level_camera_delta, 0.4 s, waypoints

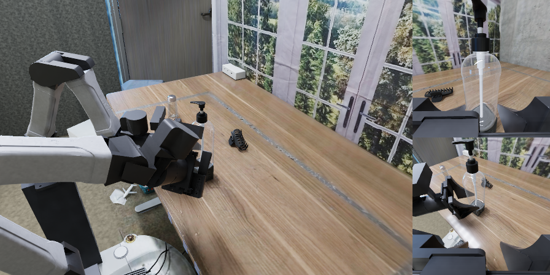R -47 477 496, 29 59 75, 93 0 -36, 74. L -22 520 663, 100 0 -6, -6 1 -100, 74. Camera 603, 0 56 83, 100 0 0

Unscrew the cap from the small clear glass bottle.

R500500500500500500500 L448498505499499503500
